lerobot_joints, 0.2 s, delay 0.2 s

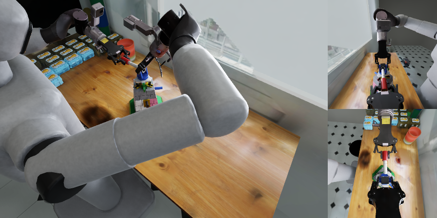R joints 112 33 -107 -90 66 32 55, 409 16 279, -8 57 -82, 99 14 0, 42. L joints -36 66 33 -105 -54 22 -58, 396 116 277, 13 -92 -36, -99 -14 1, 22. Camera 49 -447 735, 45 43 -78, 69 -73 0
{"right_j1.pos": 112.5, "right_j2.pos": 33.4, "right_j3.pos": -107.1, "right_j4.pos": -90.0, "right_j5.pos": 66.1, "right_j6.pos": 32.0, "right_j7.pos": 55.5, "right_grip.pos": 60, "left_j1.pos": -35.9, "left_j2.pos": 65.8, "left_j3.pos": 33.3, "left_j4.pos": -105.5, "left_j5.pos": -54.3, "left_j6.pos": 22.3, "left_j7.pos": -58.4, "left_grip.pos": 31}

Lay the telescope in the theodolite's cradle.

{"right_j1.pos": 112.5, "right_j2.pos": 33.4, "right_j3.pos": -107.1, "right_j4.pos": -90.0, "right_j5.pos": 66.1, "right_j6.pos": 32.0, "right_j7.pos": 55.5, "right_grip.pos": 0, "left_j1.pos": -36.3, "left_j2.pos": 65.2, "left_j3.pos": 33.5, "left_j4.pos": -106.0, "left_j5.pos": -54.3, "left_j6.pos": 22.9, "left_j7.pos": -57.7, "left_grip.pos": 0}
